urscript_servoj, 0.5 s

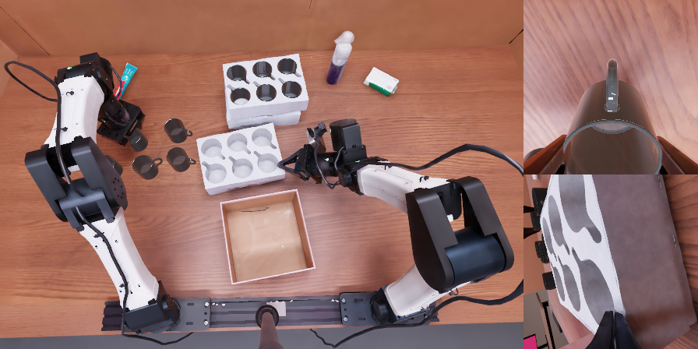R joints 15 106 48 6 -49 44, 346 -33 67, 21 82 -53, -10 -52 -85, 0. L joints 15 137 118 -71 0 -50, 445 370 52, 0 0 -100, 91 -42 0, 51. Camera 64 30 795, 33 -1 -94, -2 -100 0
servoj([0.2555, 1.8455, 0.8421, 0.0968, -0.8477, 0.7715]) # right
rq_move(255) # right
servoj([0.2659, 2.3891, 2.0512, -1.2446, 0.0028, -0.8778]) # left
rq_move(113) # left

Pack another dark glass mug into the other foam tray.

servoj([0.2584, 1.8477, 0.8203, 0.0732, -0.8305, 0.7734]) # right
servoj([0.1649, 1.8195, 1.4004, -0.6712, 0.0086, -0.9449]) # left
rq_move(151) # left
